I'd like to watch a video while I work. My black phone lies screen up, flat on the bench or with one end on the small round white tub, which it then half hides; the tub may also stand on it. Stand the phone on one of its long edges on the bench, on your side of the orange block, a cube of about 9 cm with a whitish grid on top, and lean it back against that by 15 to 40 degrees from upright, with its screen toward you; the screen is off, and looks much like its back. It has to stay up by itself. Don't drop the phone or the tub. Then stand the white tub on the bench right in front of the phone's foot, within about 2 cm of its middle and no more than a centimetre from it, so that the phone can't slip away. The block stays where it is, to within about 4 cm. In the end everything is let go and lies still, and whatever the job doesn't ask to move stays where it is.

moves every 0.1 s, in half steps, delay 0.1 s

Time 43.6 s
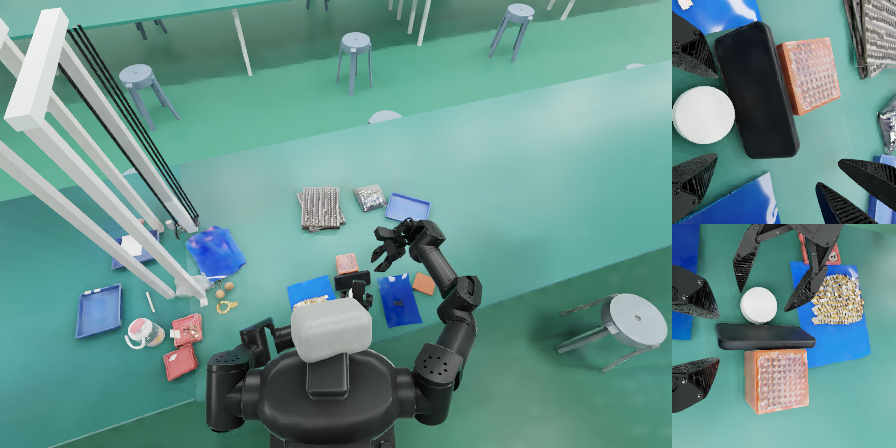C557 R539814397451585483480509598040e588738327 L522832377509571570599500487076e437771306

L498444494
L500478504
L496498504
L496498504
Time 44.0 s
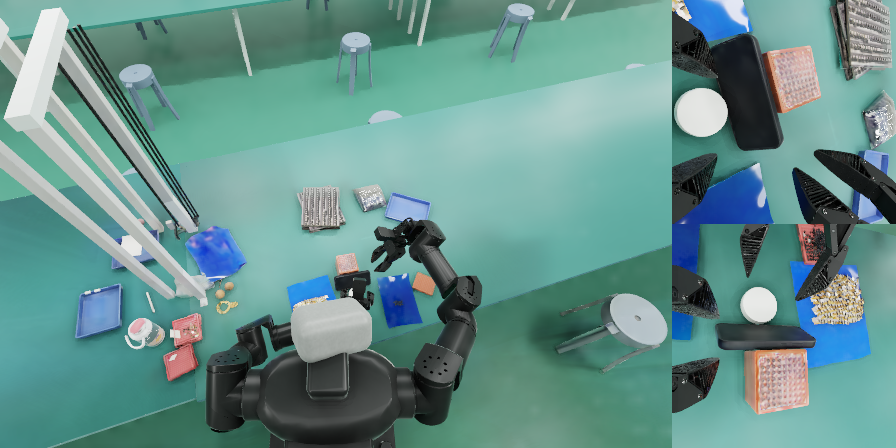C557 R539814397451585483480509598040e588738327 L523825376510571570599499487076e435770307

L496498504
L496498504
L496498504
hold
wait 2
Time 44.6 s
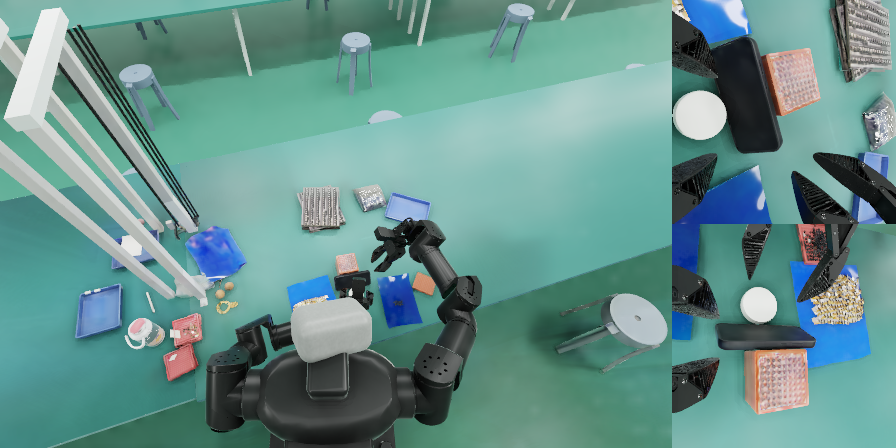C557 R539814397451585483480509598040e588738327 L522825377509570570599500487076e435770307

hold
hold
hold
hold
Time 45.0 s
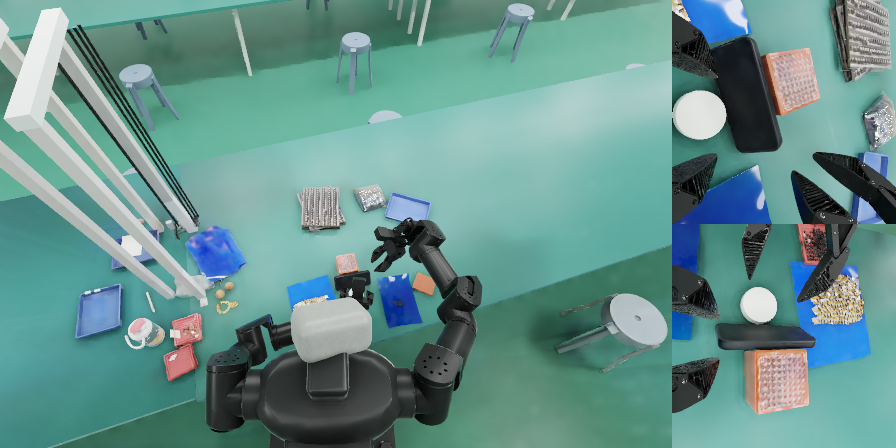C557 R539814397451585483480509598040e588738327 L522825377509570570599500487076e435770307

hold
hold
hold
hold
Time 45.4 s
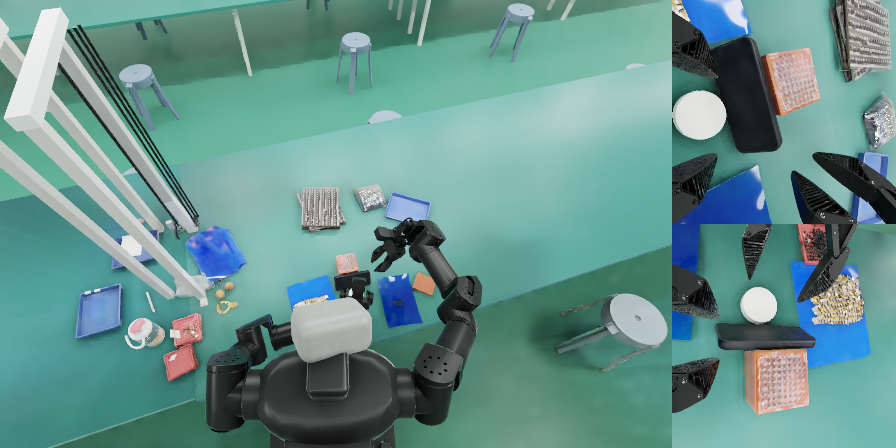C557 R539814397451585483480509598040e588738327 L522825377509570570599500487076e435770307

hold
hold
hold
hold
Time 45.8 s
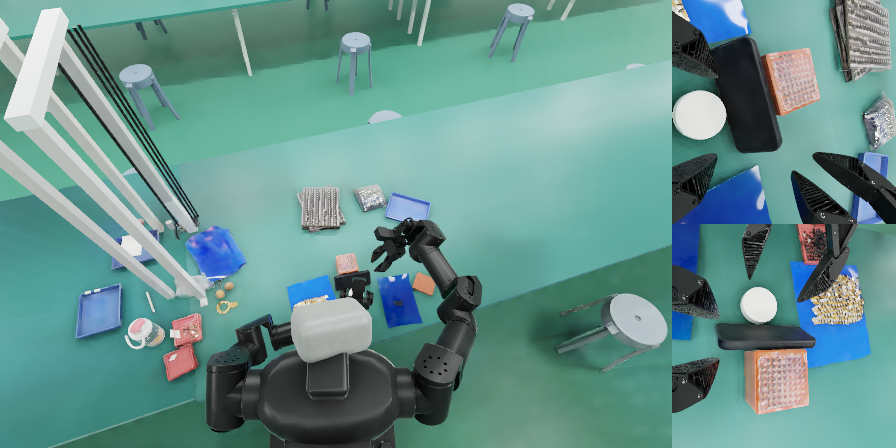C557 R539814397451585483480509598040e588738327 L522825377509570570599500487076e435770307

done
